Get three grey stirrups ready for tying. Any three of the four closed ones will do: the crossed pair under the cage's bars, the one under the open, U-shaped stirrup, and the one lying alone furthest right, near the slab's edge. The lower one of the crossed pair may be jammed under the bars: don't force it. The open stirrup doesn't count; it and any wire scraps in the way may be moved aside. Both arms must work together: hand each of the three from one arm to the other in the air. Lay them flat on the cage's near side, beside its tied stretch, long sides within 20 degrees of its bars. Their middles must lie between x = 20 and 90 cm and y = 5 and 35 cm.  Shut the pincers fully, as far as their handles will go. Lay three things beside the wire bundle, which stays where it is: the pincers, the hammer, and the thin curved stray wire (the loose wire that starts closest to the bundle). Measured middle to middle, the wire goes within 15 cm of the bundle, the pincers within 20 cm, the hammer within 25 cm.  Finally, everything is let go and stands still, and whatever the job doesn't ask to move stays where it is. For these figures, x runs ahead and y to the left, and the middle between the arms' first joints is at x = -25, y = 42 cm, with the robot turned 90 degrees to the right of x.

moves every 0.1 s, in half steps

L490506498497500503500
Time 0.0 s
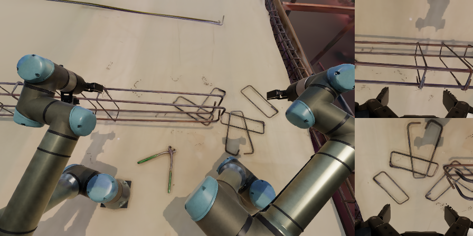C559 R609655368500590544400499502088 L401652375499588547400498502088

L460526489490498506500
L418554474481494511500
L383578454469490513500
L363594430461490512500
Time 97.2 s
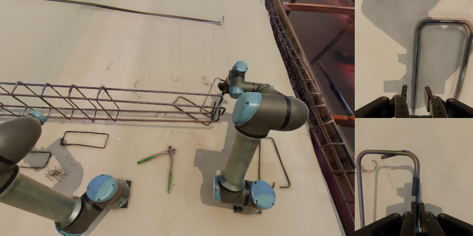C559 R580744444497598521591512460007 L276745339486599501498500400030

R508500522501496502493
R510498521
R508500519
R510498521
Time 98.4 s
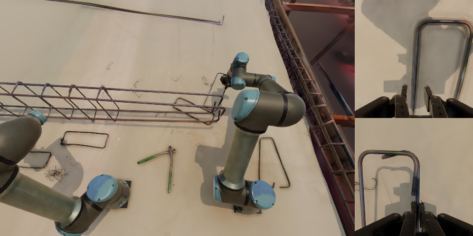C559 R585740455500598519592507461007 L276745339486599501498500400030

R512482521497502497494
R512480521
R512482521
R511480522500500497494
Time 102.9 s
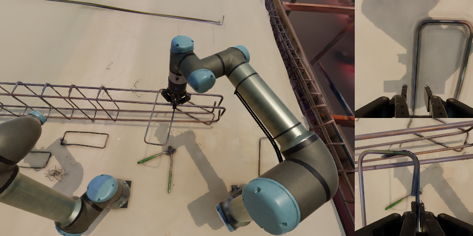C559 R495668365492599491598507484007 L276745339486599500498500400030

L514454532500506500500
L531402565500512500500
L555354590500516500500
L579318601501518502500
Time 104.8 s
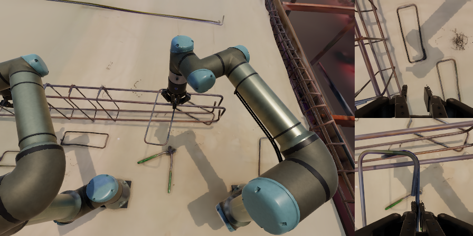C559 R495668365492599491598507484007 L326666366487599506467501406030

L578494549500520500500
L605494560500526500500
L629494567500532500500
L652492566498536501500
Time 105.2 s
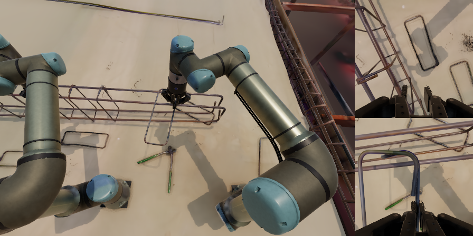C559 R495668365492599491598507484007 L346664377488599509451502413030

L671492560498540501500
L687492552498544501500
L700492539499548498500
L708492521499550498500
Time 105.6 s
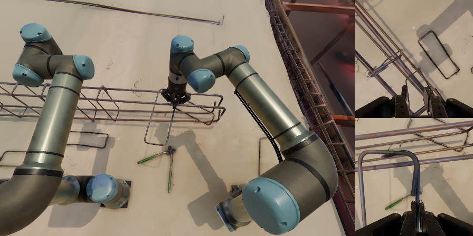C559 R495668365492599491598507484007 L381662387491599511428501431030

L713492502500550500500
L710494483498552501500
L703494465498552501500
L689496448498552501500
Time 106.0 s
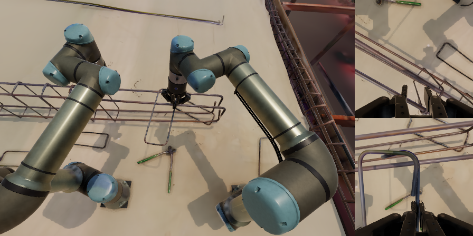C559 R495668365492599491598507484007 L415661385495599512411501454030

L677498435500550500500
L660498423501548502500
L644500416500546500500
L625500413501544502500
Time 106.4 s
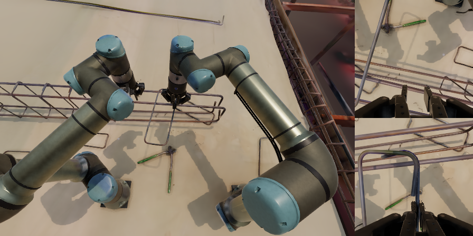C559 R495668365492599491598507484007 L449660369499599514401501488030

L607502416498540501500
L588502421498536501500
L567502431498530501500
L552502441500524500500
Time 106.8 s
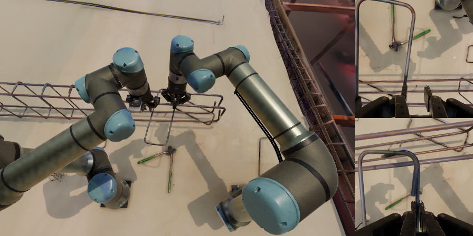C559 R495668365492599491598507484007 L463660357502599513400501508030

L536502456501518502500
L521502475501510502500
L507502489
hold
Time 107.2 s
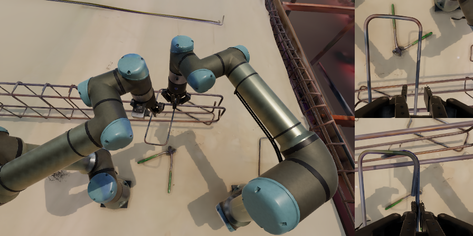C559 R495668365492599491598507484007 L468660351503599514401500516030

hold
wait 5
R500488500
R502476499497500503494
R502468499
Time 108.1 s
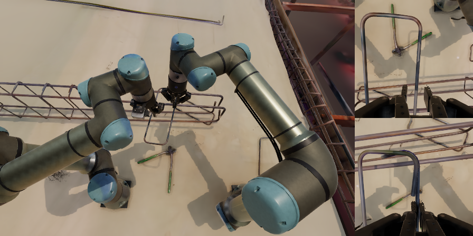C559 R495666365491599490598507484007 L468660351502599514401500516030

R503468500495500504494
R503468500
R503472500497498503494
R502484499
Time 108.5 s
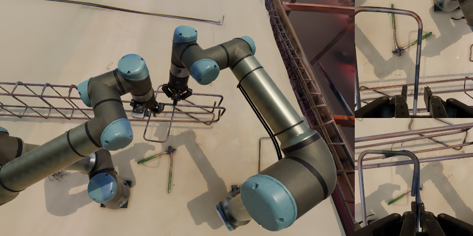C559 R496660365490599488598508484007 L468660351502599514401500516030

R500494500
hold
hold
L500500500500500500470
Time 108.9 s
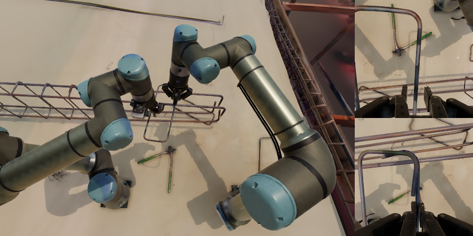C559 R496660365490599488598508484007 L468660351502599514401500516029

L500500500500500500470
L500500500500500500472
L500500500500500500488
L500500500500500500494
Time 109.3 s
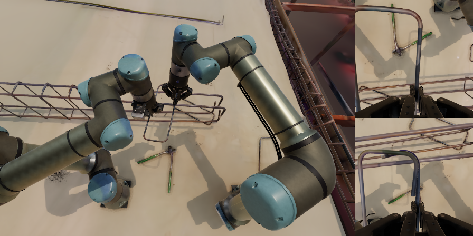C559 R495660365490599488598509484007 L468660351502599514401500516007

L500500500500500500494
L500500500500500500494
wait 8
R500500500500500500522
R500500500500500500522
R500500500500500500522
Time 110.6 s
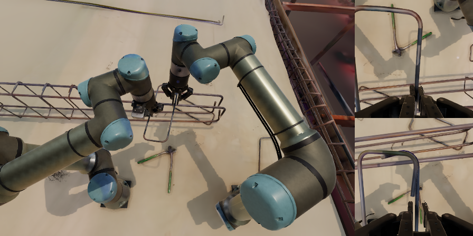C559 R496660365490599488598508484023 L468660351502599514401500516007

R499500498500500500511
hold
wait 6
R500488500
R500476500
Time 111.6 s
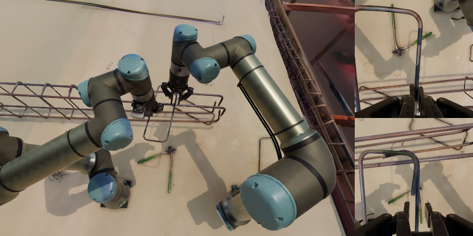C559 R496659364490599488598508484028 L468660351502599514401500516007

R500468500
R500468500
R500468500
R500468500
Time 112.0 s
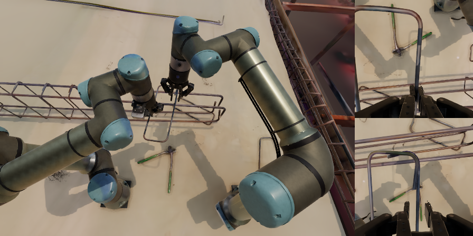C559 R496652364490599488598508484028 L468660351502599514401500516007

R500470500
R500480500
R500492500
hold
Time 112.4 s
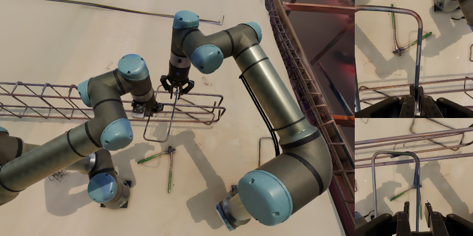C559 R496649364490599488598508484028 L468660351502599514401500516007

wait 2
L497500503
L488502513500494500494
L473502527500488500494
L455506540500480500494
L439506551500476500494
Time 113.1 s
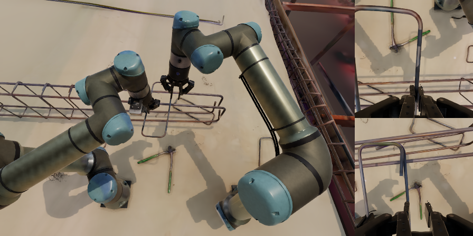C559 R496649364490599488598508484028 L463661356501599514400500508007

L422508560500470500494
L403510565500464500494
L386512567500458500494
L368514567500456500494
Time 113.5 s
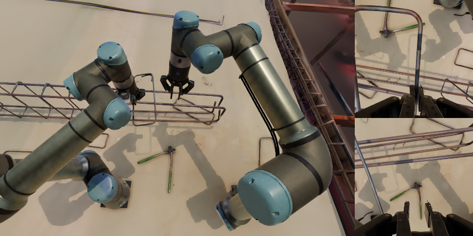C559 R496649364490599488598508484028 L444663368498599514401500484007

L353514561500452500494
L335516550500450500494
L322516537500446500494
L312518522500446500494
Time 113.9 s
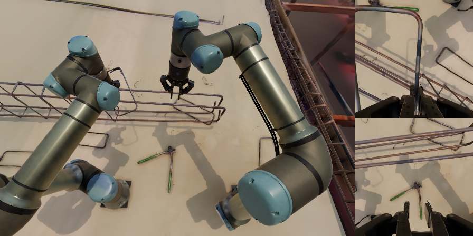C559 R496649364490599488598508484028 L418665376494599513410500457007

L304516506500444500494
L301518487498444501494
L300518467498444501494
L304518447501444502494
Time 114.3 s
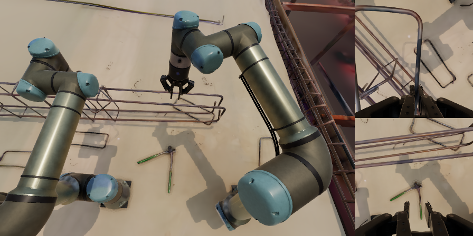C559 R496649364490599488598508484028 L377668374489599510434500425007

L310516430501446502494
L321518415500448500494
L334516405498450501494
L351514398500452500494
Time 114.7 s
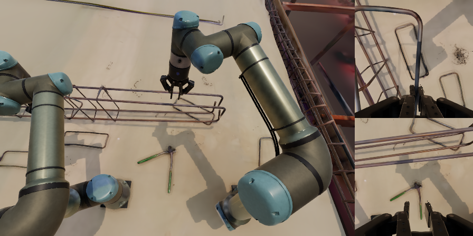C559 R496649364490599488598508484028 L348671360486599506459500409007

L369514393498456501494
L389514392500462500494
L408512400500466500494
L424512410500470500494
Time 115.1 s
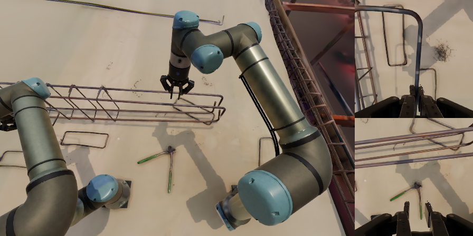C559 R496649364490599488598508484028 L325674339484599502487500401007

L443510425500476500494
L460506443500484500494
L478504464500490500494
L490502485
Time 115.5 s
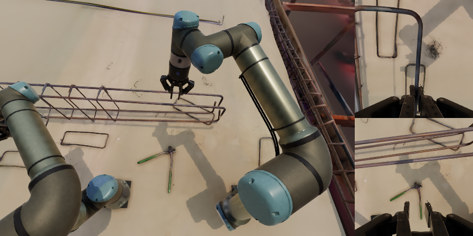C559 R496649364490599488598508484028 L318675329484599500496500400007

L497500497
hold
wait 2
L492510506
L468534524
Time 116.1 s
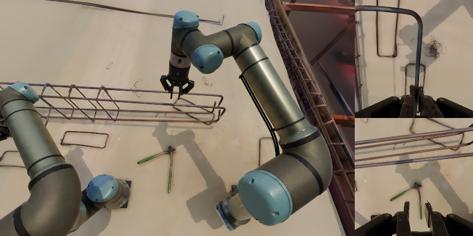C559 R496649364490599488598508484028 L316676330484599500497500400007

L436570548
L405608567
L388642575
L382672571
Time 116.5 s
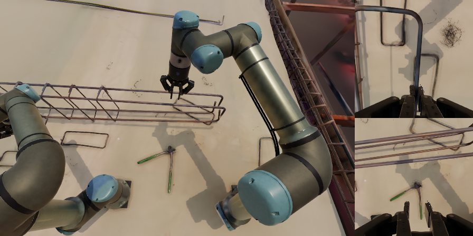C559 R496649364490599488598508484028 L302692340484599501497500400007

L386694560
L395702543
L411698528
L432676513
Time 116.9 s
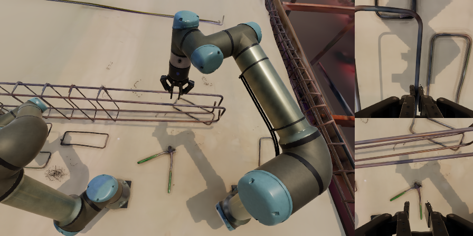C559 R496649364490599488598508484028 L280732350484599500497500400007

L453642503
L475590498
L490542498
L499510498
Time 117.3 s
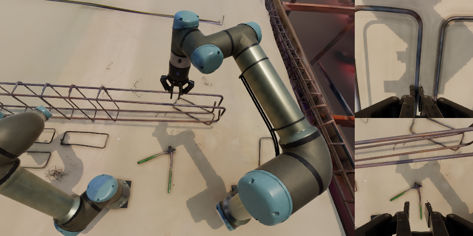C559 R496649364490599488598508484028 L276747350484599500497500400007

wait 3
L500506500
L500512500
L500514500501500502494
L502512499
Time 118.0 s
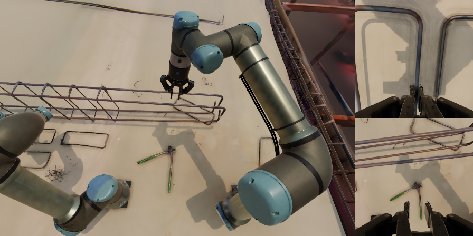C559 R496649364490599488598508484028 L276749350484599501497500400007

L502510499
L500510500501500502494
L500510500
L501510502
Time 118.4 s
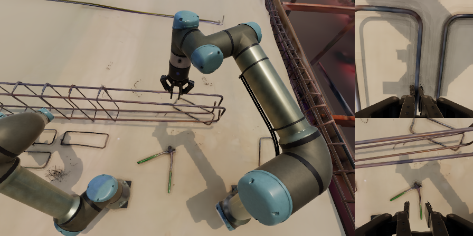C559 R496649364490599488598508484028 L276750350483599501497501400007

L501508502
L501506502
L500506500501500502494
L501506502
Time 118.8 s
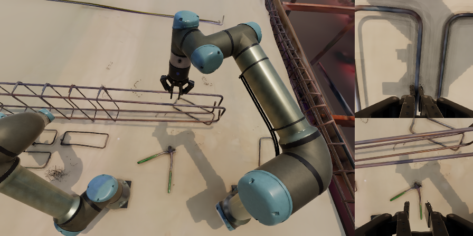C559 R496649364490599488598508484028 L276751350482598502497501400007

L503508500
L501506502
L500508500
L501506502500500503494
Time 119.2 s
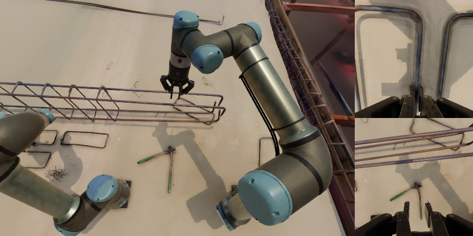C559 R496649364490599488598508484028 L276752350482598502497502400007

L501506502
L501506502
L498504501
hold
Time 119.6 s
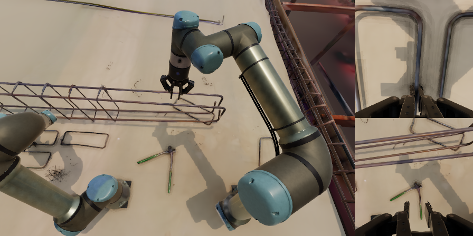C559 R496649364490599488598508484028 L276753350481598502497501400007

hold
hold
hold
L500498500500500500524
L500496500500500500524
